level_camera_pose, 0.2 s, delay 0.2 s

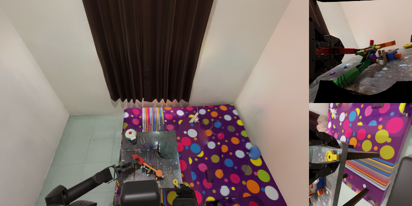R 206 1314 288, -16 87 47, -95 -1 -31, 35. L -103 1235 459, 84 16 52, -30 94 18, 16. Camera 1335, 2 76 65, 100 -2 0
R551828322484587547405499469035 L474809365584516552470594518016

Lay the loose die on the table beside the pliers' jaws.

R551829323484587547405500469000 L474809365584516552470594518000
